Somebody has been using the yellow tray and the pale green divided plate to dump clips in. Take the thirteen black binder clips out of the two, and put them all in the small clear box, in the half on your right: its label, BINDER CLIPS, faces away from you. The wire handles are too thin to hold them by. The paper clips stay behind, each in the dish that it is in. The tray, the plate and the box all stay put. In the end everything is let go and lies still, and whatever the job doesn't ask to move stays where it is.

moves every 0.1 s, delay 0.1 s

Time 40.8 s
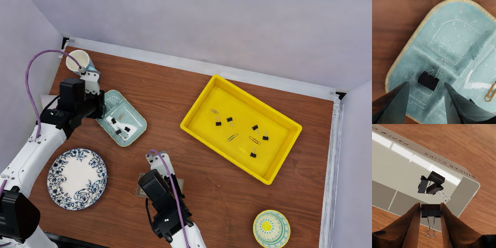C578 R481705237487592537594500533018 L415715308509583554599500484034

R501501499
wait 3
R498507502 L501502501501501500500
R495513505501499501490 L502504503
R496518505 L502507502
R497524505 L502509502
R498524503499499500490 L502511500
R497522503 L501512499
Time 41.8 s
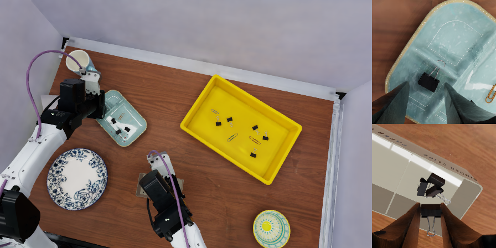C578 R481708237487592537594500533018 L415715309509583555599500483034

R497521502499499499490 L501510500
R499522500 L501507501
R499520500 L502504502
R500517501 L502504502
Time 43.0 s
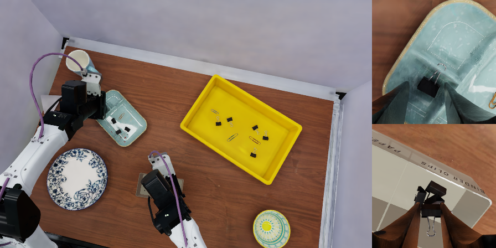C578 R481715236487593536594500534018 L415717309510582556599500483034

R499498501 L501502498
L501502498
L500502498
L501502498
L500502498
L500502498
R500499500499500500514 L500502497
R500498500499500500512 L501502497
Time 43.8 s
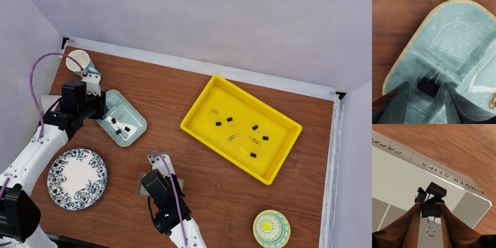C578 R481715237487592536594500534019 L415717309510582556599500483034

R500498500499500500511 L501503497
R499498500 L500503497
R503482496 L499503498
R507467492499501499500 L499503497
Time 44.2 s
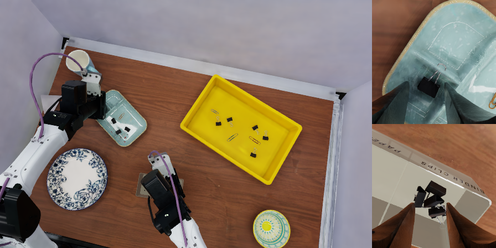C578 R481714236488593536594499534030 L415717309510582556599500483034

R518453494498503500515 L500503497
R527442498498505501515 L500503497
R543446509498510502512 L499503498
R554457516496513502500 L499503498
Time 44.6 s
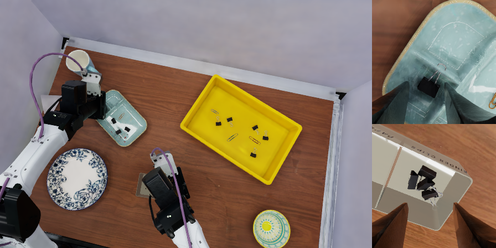C578 R486705237490594533595499531044 L415717309510582556599500483034

R567473522496519502500 L499503498
R574482525496523502500 L500503498
R579489527498527501500 L500503498
R580492529498530501500 L500503498
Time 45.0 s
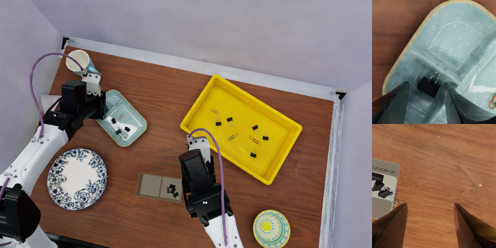C578 R508696247496594534600501509044 L415717309510582556599500483034

R580500532499530501500 L500503498
R580508535499530500500 L499502498
R577519535500527499500 L499502497
R573526536502525499500 L499502497
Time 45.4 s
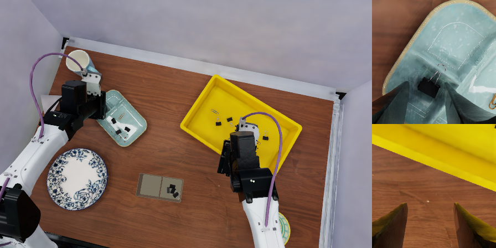C578 R535696258505594533598502479044 L415717309510582556599500483034

R560533531503519499500 L500502497
R550537529504515499500 L500502497
R532534523505508499500 L500502497
R519531519505503499500 L499502497
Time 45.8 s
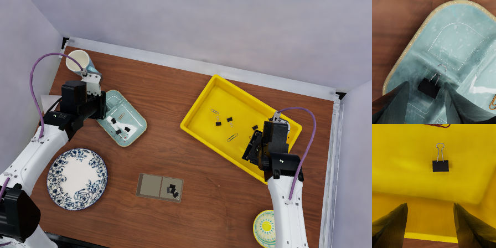C578 R555707265513595530591501459044 L415717309510582557599500483034

R509526512504501499500 L500502497
R504525504502500500500 L500502497
R501524499499500500500 L500502497
R500522497 L500502498
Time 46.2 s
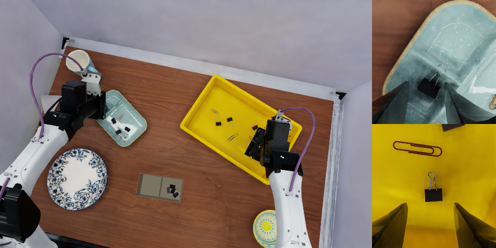C578 R558714268514594532591501458044 L415717309510582557599500483034

R499518496498500500500 L499501498
R498515495
R498512496
R499510497
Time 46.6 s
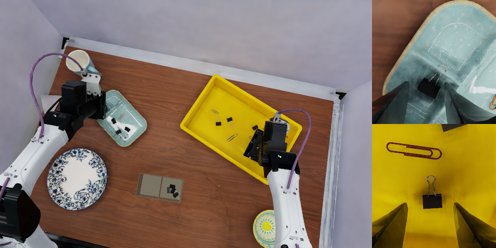C578 R558718268513594531591501458044 L415717309510582557599500483034

R500508497
R500508497
R500508497
R500508497
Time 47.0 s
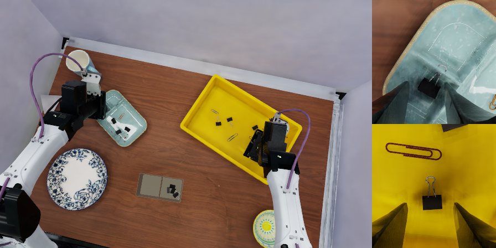C578 R558718268513594531591501458044 L415717309510582557599500483034

R500506497
R500504499
hold
hold
